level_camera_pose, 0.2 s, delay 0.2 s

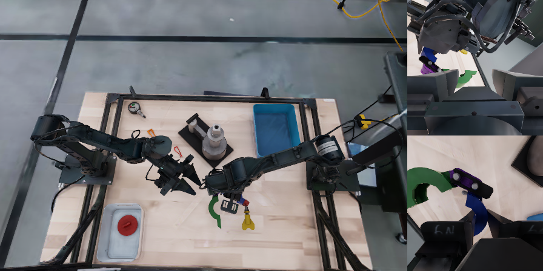R 115 930 205, 0 100 1, 30 -1 95, 19. L -21 829 194, 78 26 -57, -35 -56 -75, 45. Camera 1031, 1 91 42, 100 -1 0
R529733301500600501530499595019 L495707298578526443465444425045

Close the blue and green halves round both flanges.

R530730301500600501540499591000 L497712303579516441461439431046
